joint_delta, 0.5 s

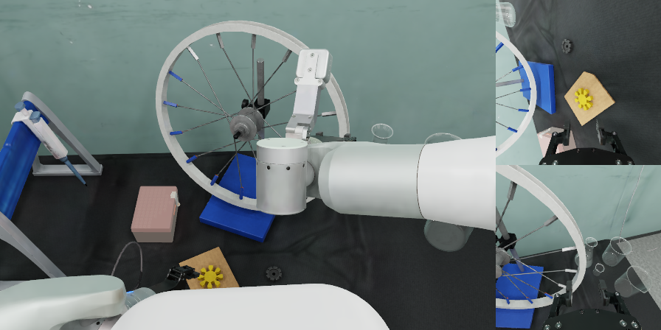R joints 116 12 -120 -93 148 -7 -80, 573 -86 317, 79 -33 -52, -27 -94 19, 39. L joints -90 61 128 -124 -10 34 -2, 419 158 88, 63 -32 -71, -67 23 -70, 39. Camera -8 4 890, 67 6 -74, 5 -100 -3

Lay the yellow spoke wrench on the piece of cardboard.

R500500500500500500500501 L462541499456511510465501
